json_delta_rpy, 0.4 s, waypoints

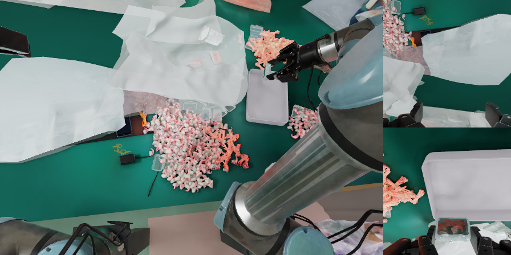R 556 -314 93, 16 61 -78, -97 24 -2, 54. L 373 313 432, 48 1 -88, -1 100 1, 88. Camera 90 11 771, 36 -5 -93, -5 -100 4

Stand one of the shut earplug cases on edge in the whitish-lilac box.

{"right": {"position": {"x": -4.3, "y": 19.8, "z": -15.7}, "rotation": {"roll": 4.8, "pitch": -6.1, "yaw": 4.1}, "grip": 0.15}}
